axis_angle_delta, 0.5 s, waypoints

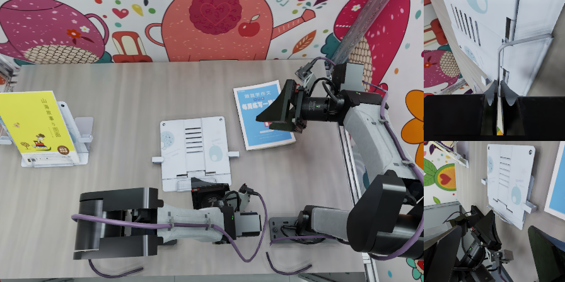R 268 -119 173, 30 83 -47, 11 -52 -85, 86. L 137 77 47, 78 12 -61, -61 -4 -79, 3. Camera -23 28 810, 35 0 -94, -2 -100 -1

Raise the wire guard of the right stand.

right position: 0.0 0.0 0.0; rotation: 0.17 0.86 0.48 0.6; gripper: 8.7
left position: -0.1 -0.1 1.1; rotation: -0.04 -1.00 0.06 10.3; gripper: 0.0
